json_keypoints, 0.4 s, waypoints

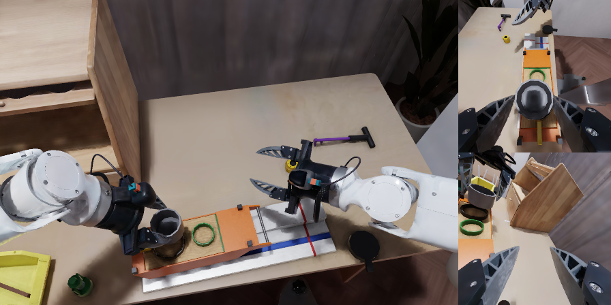R 441 -129 197, 53 78 -34, 80 -31 52, 55. L 351 85 176, 3 -55 -84, -100 -8 1, 60. Camera 88 -12 817, 54 -8 -84, -14 -99 0
{"right": {"points": [378.0, -222.8, 237.7, 411.7, -117.7, 177.6, 471.1, -141.2, 216.2]}, "left": {"points": [347.2, 150.7, 276.2, 311.3, 81.7, 176.5, 390.8, 87.9, 175.4]}}

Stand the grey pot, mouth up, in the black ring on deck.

{"right": {"points": [415.0, -240.7, 237.8, 434.7, -155.1, 148.1, 499.2, -166.5, 181.6]}, "left": {"points": [334.8, 151.2, 264.4, 320.6, 89.1, 160.9, 359.6, 92.5, 160.8]}}
